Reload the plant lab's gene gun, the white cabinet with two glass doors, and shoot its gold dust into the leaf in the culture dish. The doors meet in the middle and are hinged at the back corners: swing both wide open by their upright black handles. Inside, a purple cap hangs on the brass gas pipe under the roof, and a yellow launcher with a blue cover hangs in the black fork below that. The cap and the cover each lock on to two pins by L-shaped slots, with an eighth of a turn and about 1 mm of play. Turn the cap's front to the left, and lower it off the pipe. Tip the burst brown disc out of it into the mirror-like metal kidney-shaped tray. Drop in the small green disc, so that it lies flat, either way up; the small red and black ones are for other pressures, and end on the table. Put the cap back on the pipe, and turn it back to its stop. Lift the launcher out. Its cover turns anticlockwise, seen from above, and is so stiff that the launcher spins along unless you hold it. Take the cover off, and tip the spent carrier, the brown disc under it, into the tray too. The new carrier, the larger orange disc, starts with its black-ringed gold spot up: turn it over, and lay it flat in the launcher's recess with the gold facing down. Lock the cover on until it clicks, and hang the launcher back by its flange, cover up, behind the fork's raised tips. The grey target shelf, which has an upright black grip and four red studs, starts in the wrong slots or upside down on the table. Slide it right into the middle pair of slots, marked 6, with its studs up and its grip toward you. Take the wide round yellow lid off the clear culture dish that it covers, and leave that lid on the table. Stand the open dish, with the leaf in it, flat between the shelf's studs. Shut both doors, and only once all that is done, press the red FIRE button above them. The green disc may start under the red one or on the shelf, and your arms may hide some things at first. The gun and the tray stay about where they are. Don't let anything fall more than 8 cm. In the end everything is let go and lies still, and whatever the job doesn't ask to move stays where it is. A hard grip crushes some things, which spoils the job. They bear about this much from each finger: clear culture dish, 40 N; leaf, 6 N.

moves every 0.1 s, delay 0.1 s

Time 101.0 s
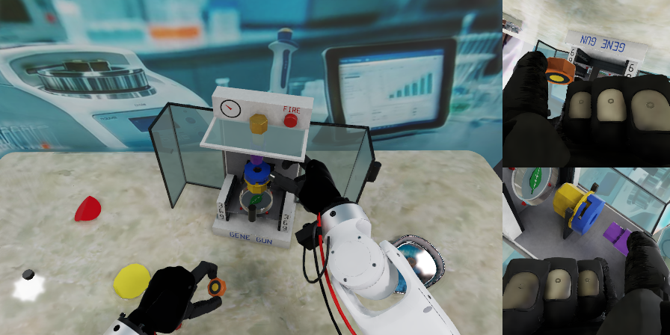C546 R514623358412510546454468417035e576624233 L480653317588538528479478595030e398615212

R523496464483490516507 L520465507515505478490
R520496464484491516505 L521464507516505478490
R517496464484491516500 L522465507516506479490
R509497464483490516505e516488481 L524465507516506479490
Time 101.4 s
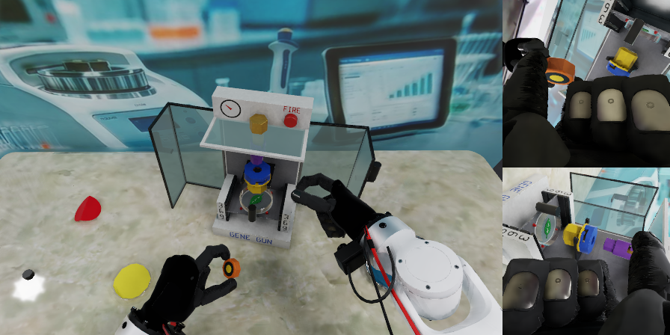C546 R520622342405496530479438424042e584620223 L488638319597502525478464591030e407622219

R504498466483490516500e513489485 L525465508516506478490
R493498467483490516500 L527467507515506478490
R486498468483490515500 L527469506515505479490
R484496472486491513500 L524474505513505483490
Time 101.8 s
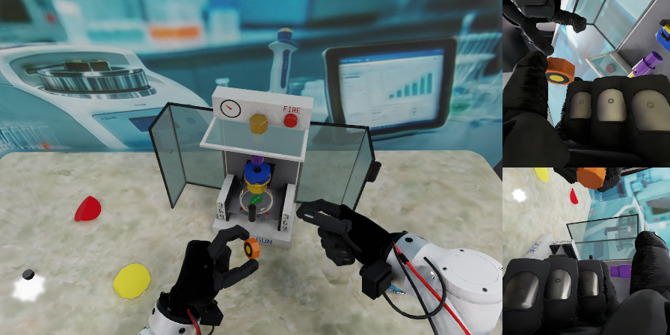C546 R518621328404479518507419442045e587617217 L498625322593467514471453583030e420627231

R485497478489493511500 L520479505510504486490
R489498486493495508505 L513485503507503491490
R493499491496497505505 L510489501505502494490
R497500496498499502500 L504493501503501497490
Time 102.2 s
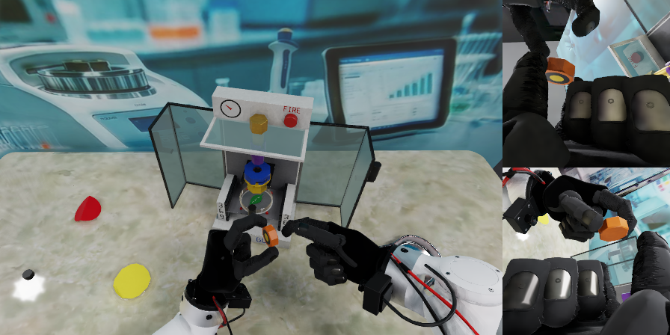C546 R514620321406469514521414453049e586617215 L503619323588453506467449579030e429629240

R498500499 L503495500
L501496500
L501496499
L501496499
L502496499
L501496500
L501497500
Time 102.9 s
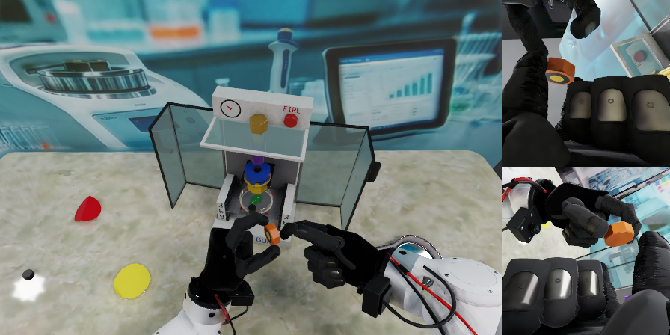C546 R513620321406469514522414454049e586617215 L504618323588452505467448579030e430629241

hold
hold
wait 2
R497498500
R494497500
